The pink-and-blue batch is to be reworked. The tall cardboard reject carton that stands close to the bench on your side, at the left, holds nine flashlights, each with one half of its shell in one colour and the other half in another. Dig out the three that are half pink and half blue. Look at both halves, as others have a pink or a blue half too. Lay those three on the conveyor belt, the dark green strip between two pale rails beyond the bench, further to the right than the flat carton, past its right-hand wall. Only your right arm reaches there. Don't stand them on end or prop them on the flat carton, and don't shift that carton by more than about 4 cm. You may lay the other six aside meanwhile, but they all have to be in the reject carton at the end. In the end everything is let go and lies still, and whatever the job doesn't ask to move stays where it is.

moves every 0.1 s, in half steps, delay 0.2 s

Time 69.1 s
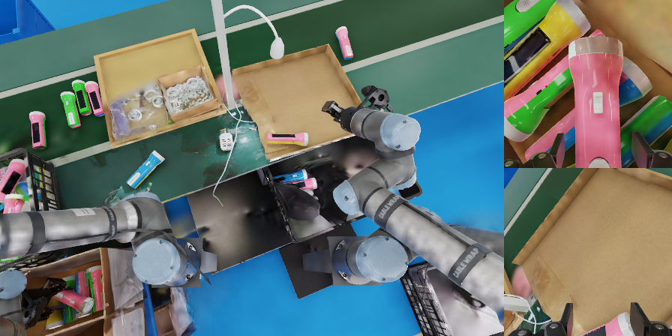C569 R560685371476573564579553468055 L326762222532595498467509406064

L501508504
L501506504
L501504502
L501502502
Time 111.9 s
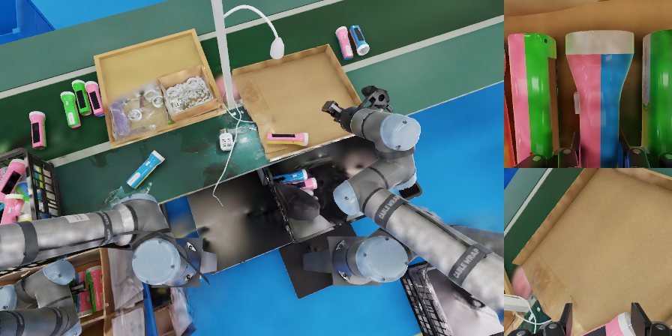C569 R560684371476573564578553468057 L332774228508600500406508466034

L498460499
L498472499
L498482499
L500490500
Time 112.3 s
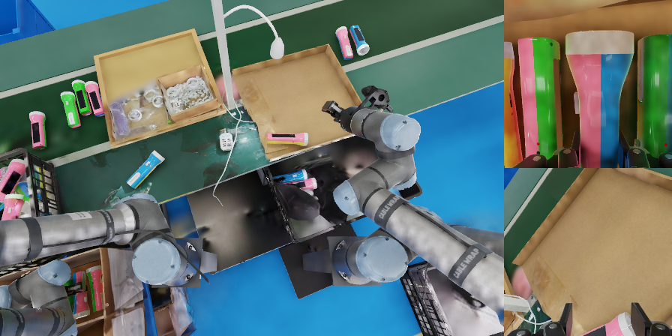C569 R560684371476573564578553468057 L331769227508600500406508466034

L500494500
L500496500
hold
hold
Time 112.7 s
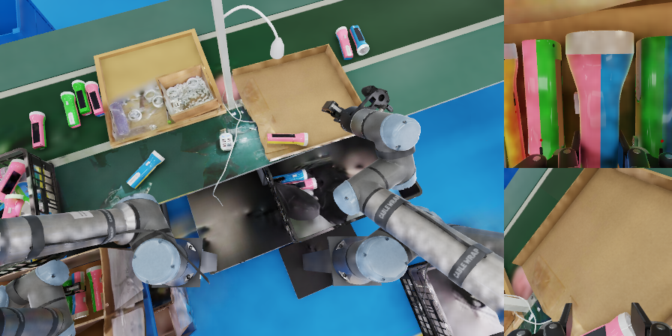C569 R560684371476573564578553468057 L331768227508600500406508466034

hold
L496492499
L488476497
L479448492
L467414486
L460376486
L458338486
L463304491
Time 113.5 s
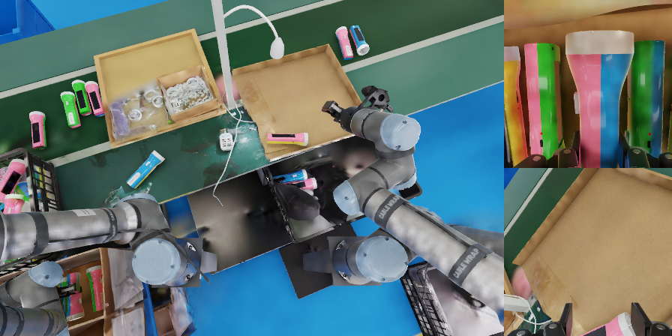C569 R560684371476573564578553468057 L329761226508600500406508466034

L473274498
L489252509
L508238521
L513296520
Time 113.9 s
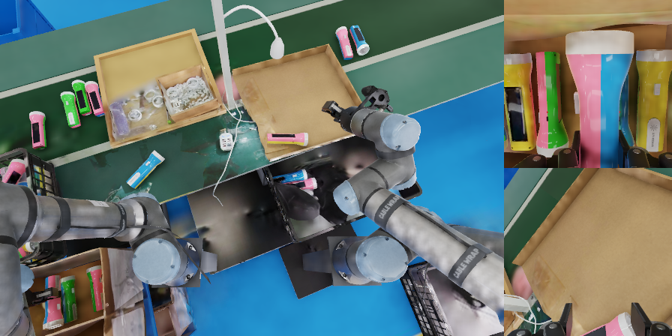C569 R560684371476573564578553468057 L325737225508600500406508466034

L529298529
L541304537
L554304543
L561312547
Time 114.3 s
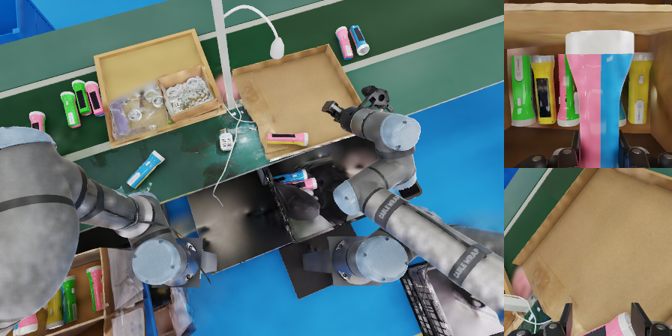C569 R560684371476573564578553468057 L327711228508600500406508466034

L562340545
L552378536
L536422525
L520454516
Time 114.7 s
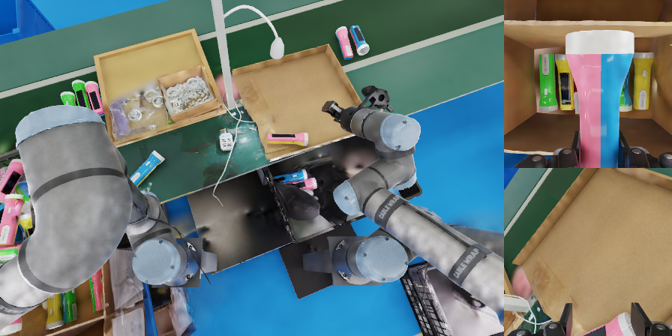C569 R560684371476573564578553468057 L334689233508600500406508466034

L510476509
L503488505
L499494502
hold
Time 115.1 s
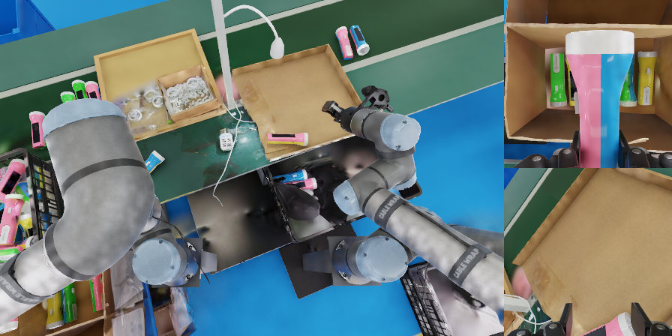C569 R560684371476573564578553468057 L337684235508600500406508466034

hold
hold
hold
hold
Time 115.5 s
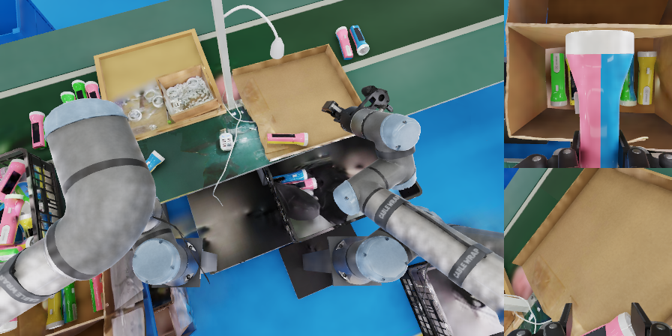C569 R560684371476573564578553468057 L336683235508600500406507466034

L500508515502500499490
L505524554510500495490
L514548615521498485490
L535572687535498475490
L568590760545496459490
L562574721538496463490
L600578761542494450490
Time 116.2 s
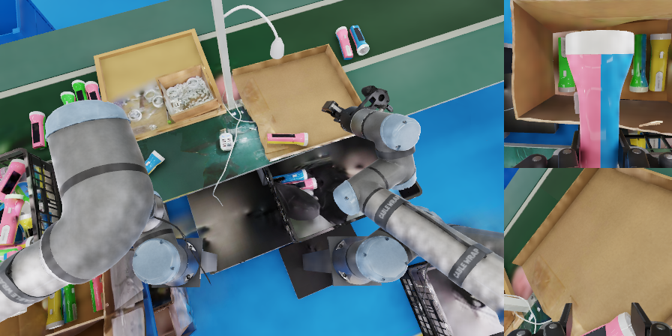C569 R560684371476573564578553468057 L338689250514599510407517467034

L583554693530496461490
L631556736531492444490
L608540680524494455490
L661540725523492436490
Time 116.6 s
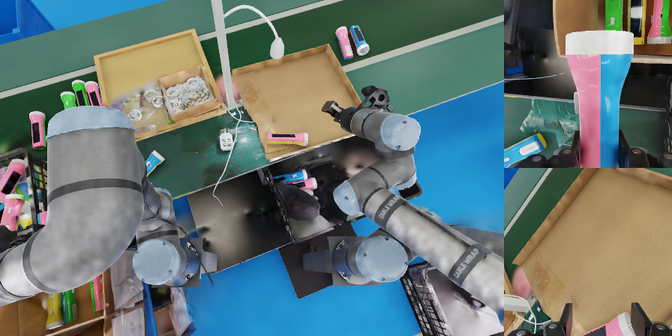C569 R560684371476573564578553468057 L348698279531592525413538469034

L631528670515494448490
L689522708513490427490
L650514655507492442490
L708506680500490423490
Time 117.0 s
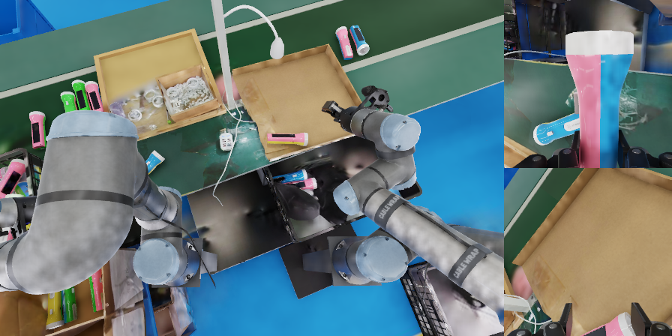C569 R560684371476573564578553468057 L365702303550579535425560471034

L663502633497494439490
L717492649488492421490
L756482650475492407490
L716482618477494422490
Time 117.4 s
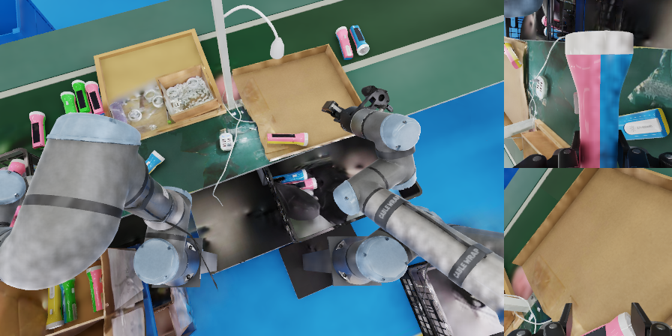C569 R560684371476573564578553468057 L386703323569562537446579470034

L739474610463494414490
L744470593453496413490
L691476567460496432490
L692474555453498432490
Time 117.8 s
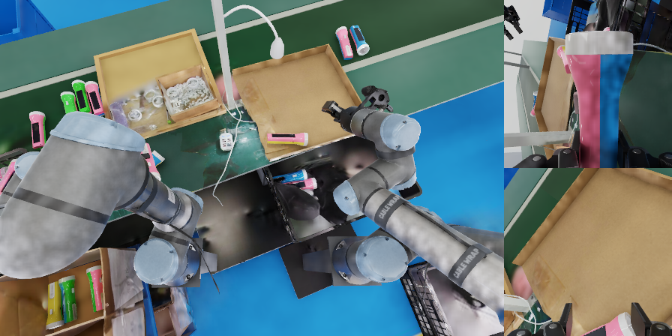C569 R560684371476573564578553468057 L414700338586538534478588459034

L678476540451500440490
L662478531451500446490
L629484521459502457490
L588490511471502471490
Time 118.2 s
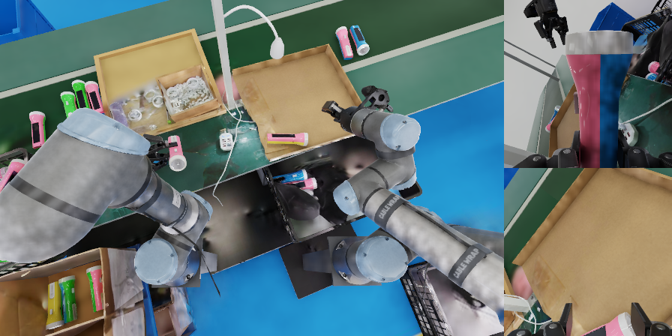C569 R560684371476573564578553468057 L437697345594518529502582442034

L553494505482502482490
L527498502490500491490
L515498500495500494490
L506500500
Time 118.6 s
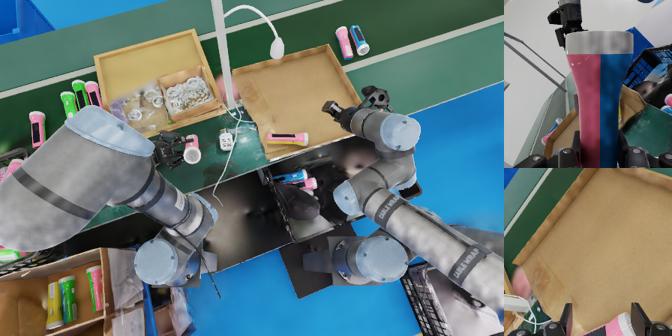C569 R560684371476573564578553468057 L448696347596510527511573433034

L504500499
hold
hold
hold
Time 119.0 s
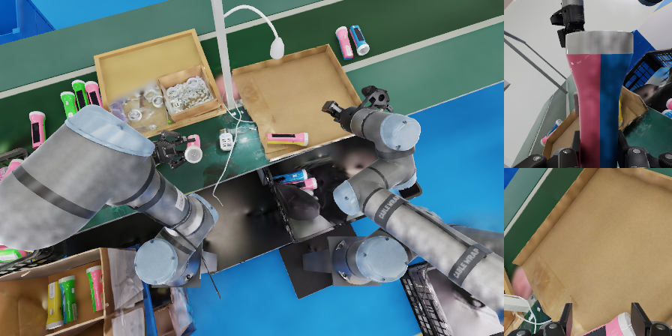C569 R560684371476573564578553468057 L448696347596510527512573432034

R489500503499500502500
R460498507499500510500
R415496513497500524500
R362492516496500541500
R307490512491498558500
R260488502485496571500
R221490485478494583500
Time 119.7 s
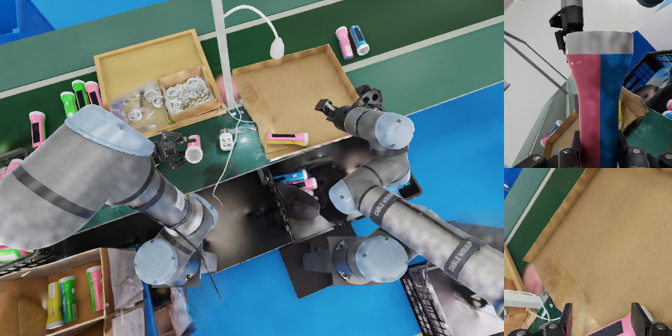C569 R549684373468571563572561467057 L448696347596509527512573432034

R275492480481494565500
R260496459475490570500
R251498433466488571500
R303500440473488557500
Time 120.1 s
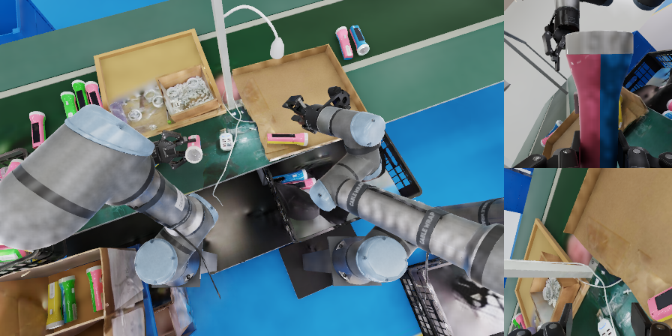C569 R519683372446562557551578463057 L448696347596509527512573432034

R287504416465484563500
R285506393459482563500
R280510371452478565500
R288514354448474562500
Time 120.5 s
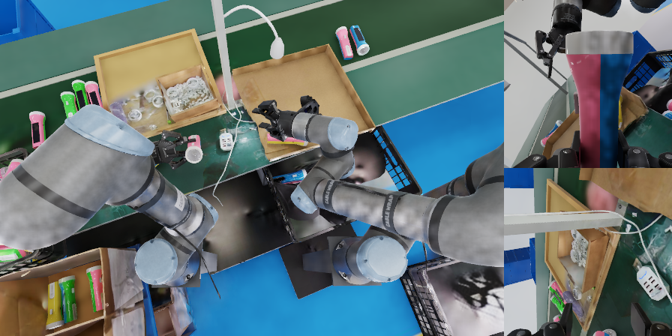C569 R493683363428552546531584455057 L448696347596509527512573432034

R316516354449474554500
R352516367454476543500
R395514396466482532500
R433510430478488519500
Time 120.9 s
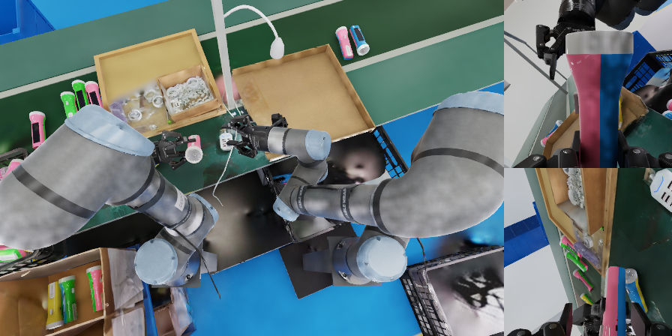C569 R466684345412538527515578439057 L448696347596509527512573432034

R462506458486492511500
R481502478492496506500
R491502489
R495500494
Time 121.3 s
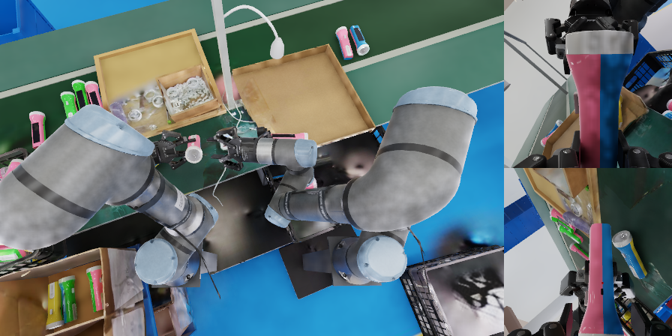C569 R460685338408535520513574434057 L448696347596509527512573432034

hold
hold
hold
R471510506
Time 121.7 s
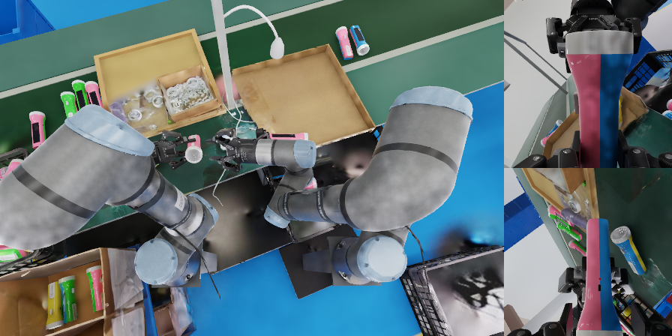C569 R460685338408534520513573433057 L448696347596509527512573432034

R420530516
R396540521501500498500
R407536519
R433526514
R462516508
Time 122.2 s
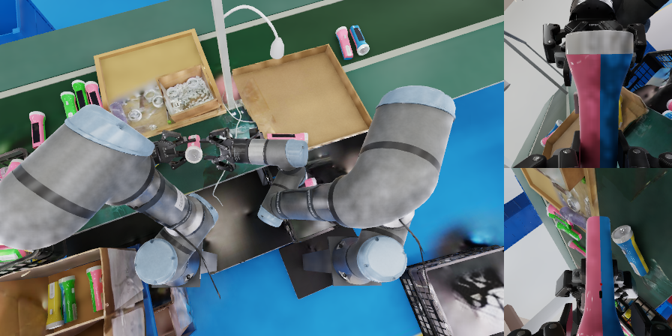C569 R451688340408534520513573433057 L448696347596509527512573432034

R482510505
R491506502
R496504501
hold
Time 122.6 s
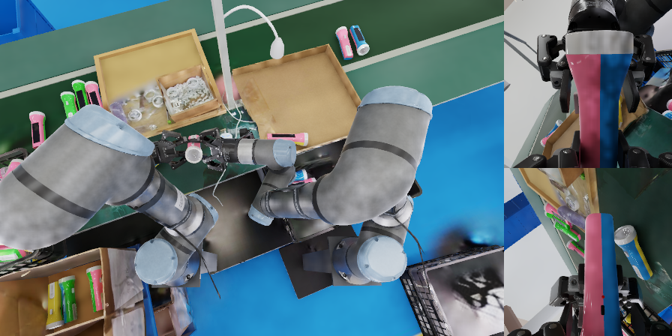C569 R447690340408535520513573433057 L448696347596509527512573432034

R499502502500500500460
R499500502500500500460
R499500502500500500460
hold
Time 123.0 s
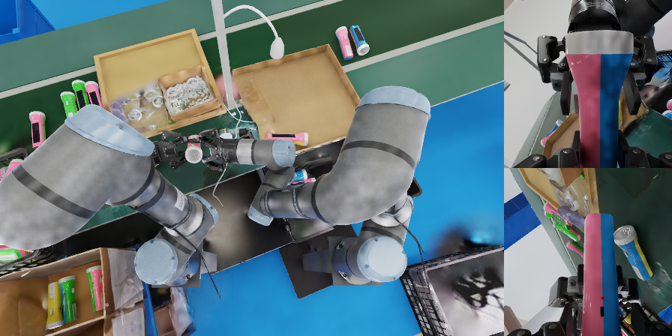C569 R446690340408535520513573433057 L448696347596509527512573432034

R502500501500500500460
R502502501500500500463
R502502501500500500463
R502502501500500500463
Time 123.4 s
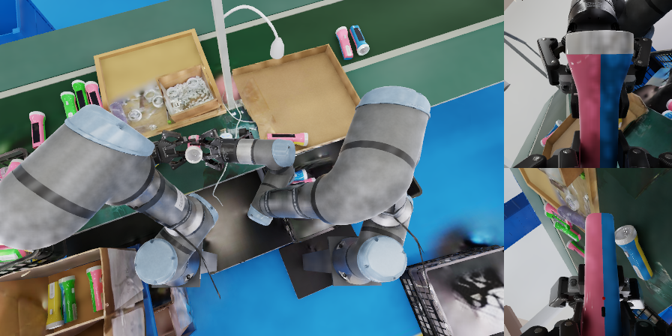C569 R446690341408534520513573433037 L448696347596509527512573432034

hold
hold
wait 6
L500500500499500502531
L500500500499500502531
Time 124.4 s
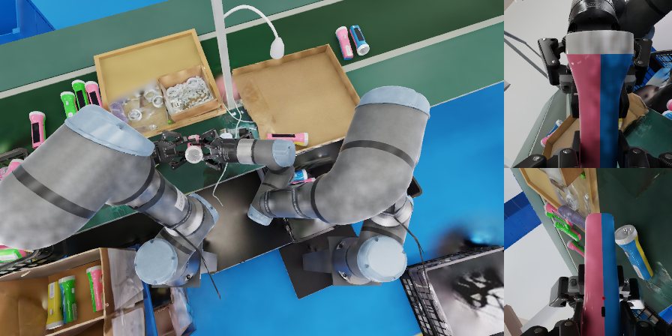C569 R446690341408534520513573433037 L448696347596509527512573432034

L500500500499500502531
L500500500500500500531
L501500498500500500528
L501502498500500500511
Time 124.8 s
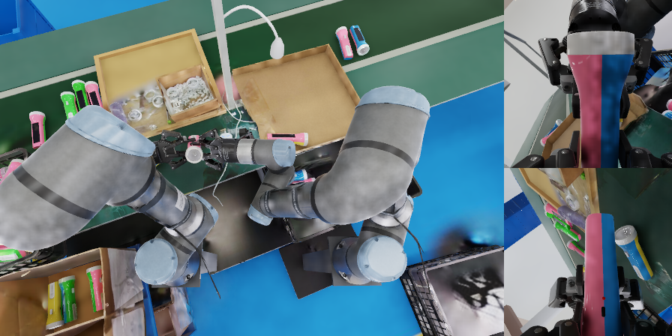C569 R446690341408534520513573433037 L448695347596510527512573432053

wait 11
L494500498505506506500
L480500490514520517500
L456502481527538535500
L424504474538560555500
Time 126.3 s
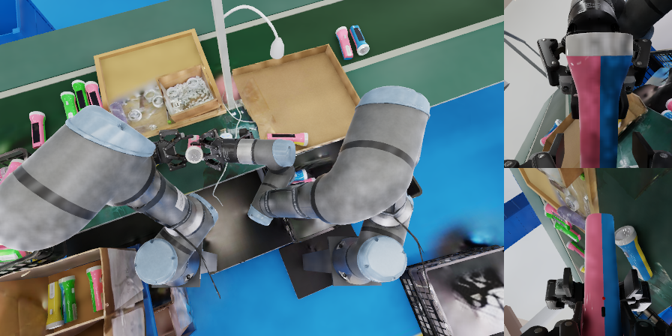C569 R447690341408534520513573433037 L448696346596511526510573433065

L390504470548576572500
L359500475551588582500
L340492484550590586500
L339484494543582579500
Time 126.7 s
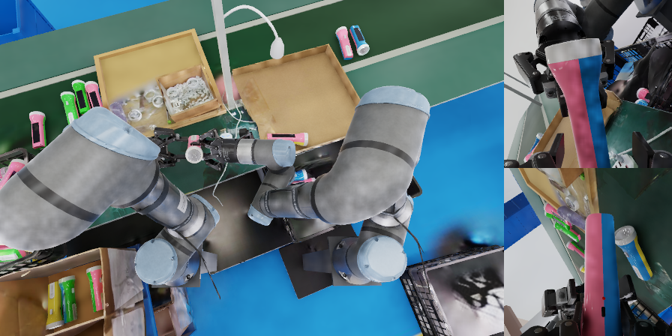C569 R447690341408534520513573433037 L439696343595531505476582447065

L366480500531564563500
L405482503521542544500
L443486504511524526500
L470492504506512514500
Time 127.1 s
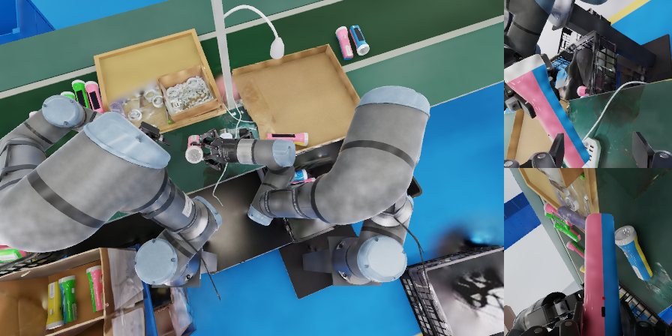C569 R447690341408534520513573433037 L420695342578560483437574476065

L487496502504506507500
L493498502
hold
hold
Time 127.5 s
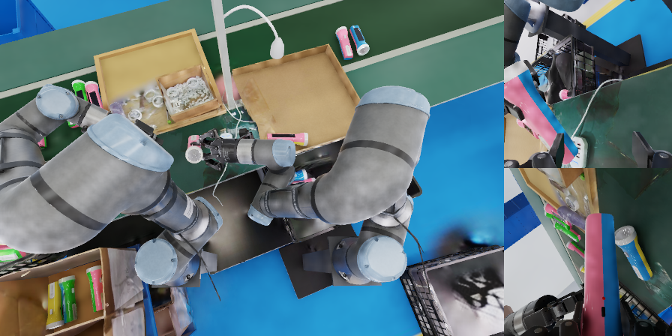C569 R447690341408534520513573433037 L417694342575564481433572480065

R505498506502502499490
R522492523506504493490
R548486550515508486490
R585478581525514478490
R624472609534518468490
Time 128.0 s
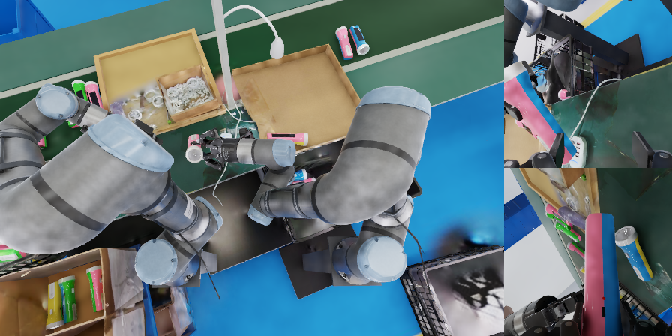C569 R449689343409536522514575435037 L417694342574564482433572480065

R665468628542522458490
R706466638546522449490
R743468638549524439490
R699476604537518451490
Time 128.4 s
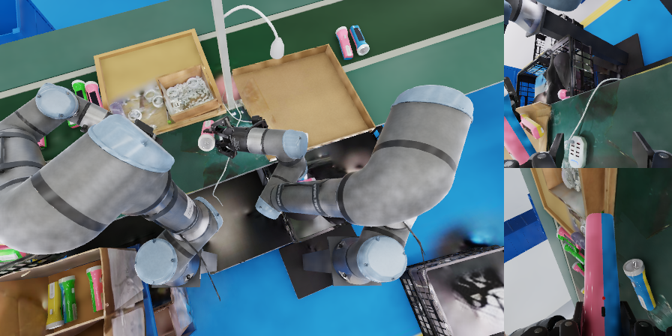C569 R463686355416543534520581445037 L417694342574564482433572481065

R723480593537516444490
R746486579535514437490
R700490557527512450490
R728494548528510441490
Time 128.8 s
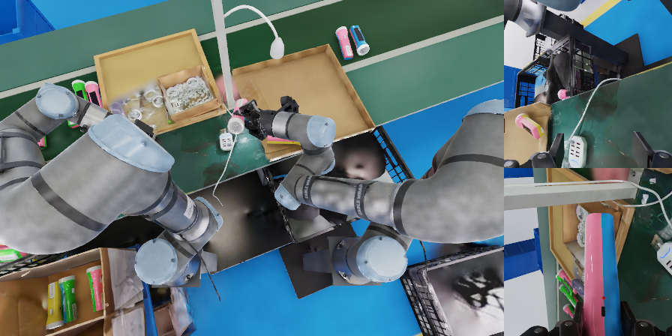C569 R493683370433555550537583458037 L417694342574564482433572481065

R745500532525510436490
R770504519523508430490
R717506507516506444490
R716510495513504443490
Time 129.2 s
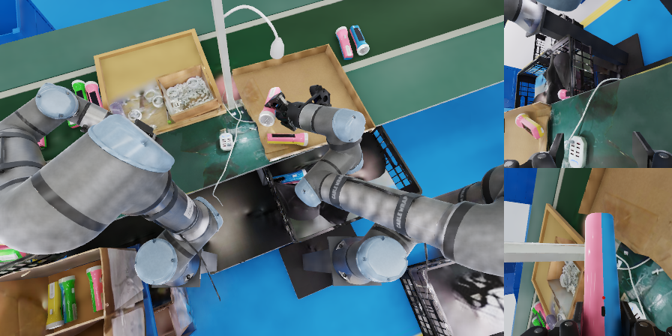C569 R517682375448563558553577465037 L417694342574564482433572481065

R703512483509504447490
R695514474507502448490
R673514472505502454490
R635512475502500463490
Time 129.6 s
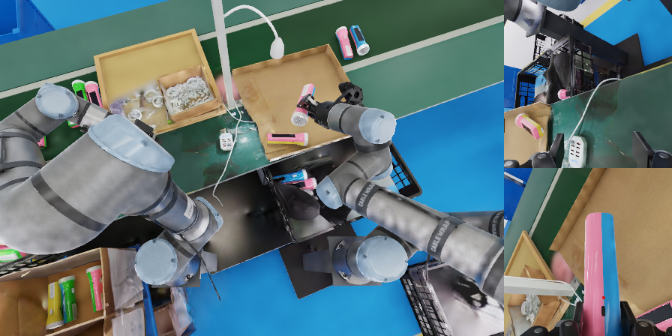C569 R543683374465570563569564467037 L417694342574564482433572481065

R589510480501500475490
R553506489500500485490
R529504494500500492490
R514504496
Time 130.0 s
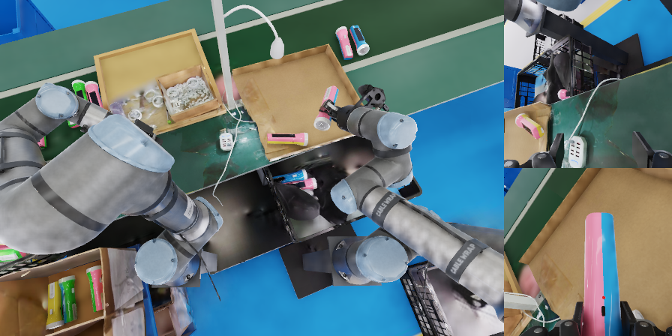C569 R558684372475573564578554468037 L417694342574564482433572481065

R507502498
R504502499
hold
hold
